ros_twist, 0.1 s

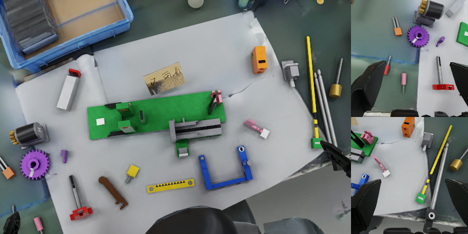R 128 -348 161, 72 19 -67, 14 -98 -13, 82. L 166 367 163, 66 -8 -75, 13 -97 22, 82. Camera 155 4 824, 17 -5 -98, -30 -95 0

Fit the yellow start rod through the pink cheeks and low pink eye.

right_twist: {linear: {x: 0.000, y: 0.000, z: 0.013}, angular: {x: -0.03, y: -0.04, z: 0.00}}
right_gripper: {position: 0.082}
left_twist: {linear: {x: -0.013, y: 0.015, z: -0.018}, angular: {x: -0.02, y: 0.16, z: 0.10}}
left_gripper: {position: 0.082}
